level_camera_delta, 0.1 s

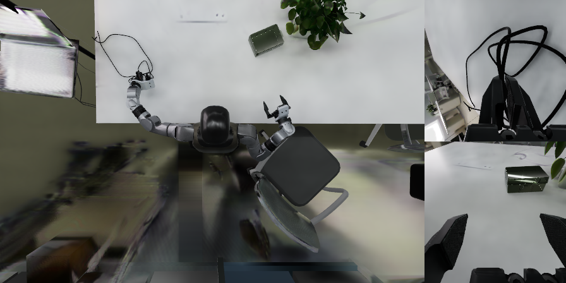R 302 1167 168, -35 29 89, 94 3 35, 82. L -380 1267 322, 3 68 74, 4 73 -68, 3. Camera 1333, 0 100 -3, 100 0 0

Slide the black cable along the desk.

R500500500 L512493502499496501497
